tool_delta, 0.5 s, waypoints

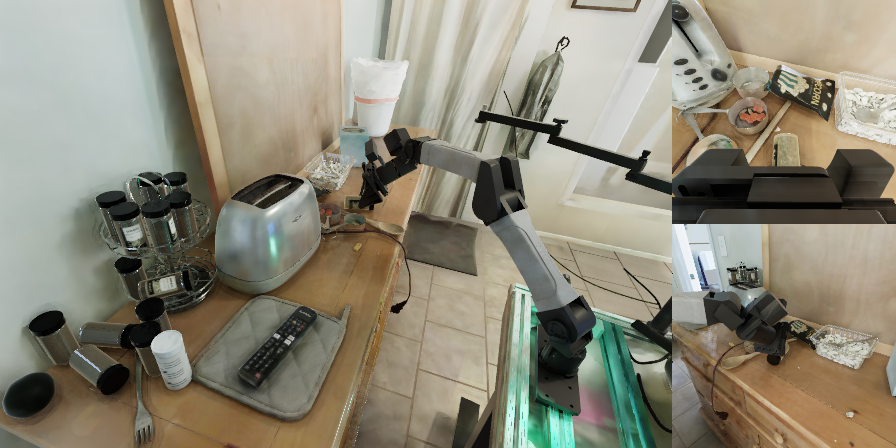R 102 486 888, -80 60 7, 5 -6 100, 38. Camera 511, 2 54 84, 100 -4 0

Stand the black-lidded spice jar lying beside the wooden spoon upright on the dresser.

R518495474498500512462
